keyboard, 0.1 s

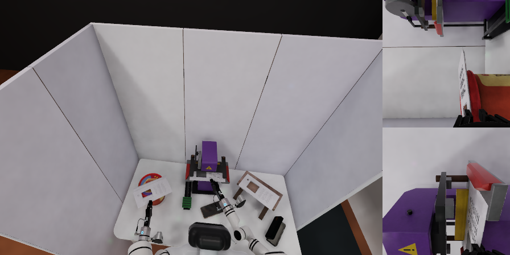R 139 1083 556, -42 0 91, 0 100 0, 2. L -236 1157 442, 4 -1 100, 0 100 1, 18. Camera 1319, 1 73 68, 100 -1 0

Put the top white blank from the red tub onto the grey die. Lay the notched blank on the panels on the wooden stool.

R> r7 s8 x2 L> r4 w1 x18
